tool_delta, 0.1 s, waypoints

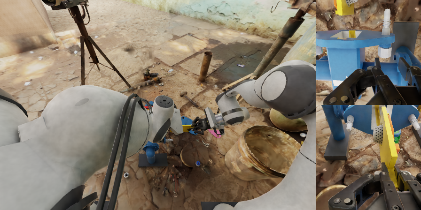R 212 738 410, -85 53 0, 0 0 100, 13. L 10 675 325, -3 100 7, 3 7 -100, 36. Camera 919, 0 76 64, 100 1 0

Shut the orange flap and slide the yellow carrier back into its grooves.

R497504507499501498487 L500500500499500499501
